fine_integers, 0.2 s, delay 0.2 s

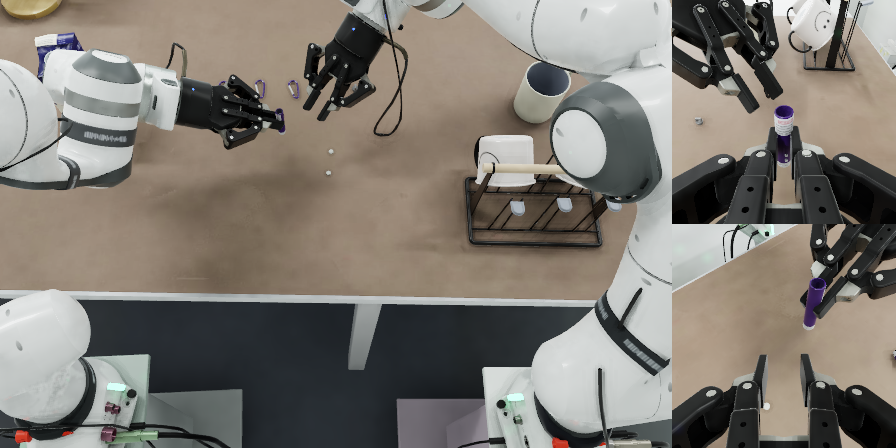R 450 7 127, -58 51 -63, 66 75 -1, 29. L 422 75 132, 6 -91 -40, -100 -6 0, 12. Camera -146 -27 998, 40 0 -91, 2 -100 1
45046,727,12656,-8122,-21364,-3737,2948,42191,7509,13169,15632,-14666,10192,1217

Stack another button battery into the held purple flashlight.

44698,-1695,6629,-8096,-21672,-3659,2895,42184,7500,13169,15637,-14674,10192,0
